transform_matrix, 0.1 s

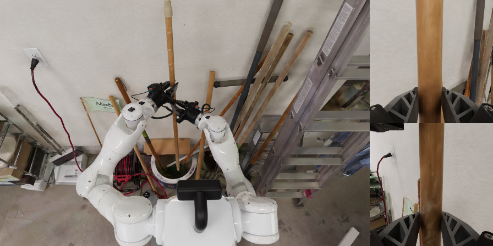R 545 80 1053, 63 77 -6, 77 -63 -7, 20. L 565 74 1175, 77 -64 -7, -64 -77 7, 20. Camera -116 41 1937, 53 -1 -85, -2 -100 0
right matrix: 0.093 0.770 0.631 0.545 0.000 -0.634 0.774 0.080 0.996 -0.072 -0.059 1.053; gripper: 0.020
left matrix: 0.099 -0.635 0.766 0.565 0.008 -0.769 -0.639 0.074 0.995 0.069 -0.071 1.175; gripper: 0.020

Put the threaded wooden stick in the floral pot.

right matrix: 0.093 0.770 0.631 0.544 0.000 -0.634 0.773 0.080 0.996 -0.072 -0.059 1.052; gripper: 0.032
left matrix: 0.098 -0.636 0.765 0.565 0.008 -0.768 -0.640 0.074 0.995 0.069 -0.071 1.175; gripper: 0.000
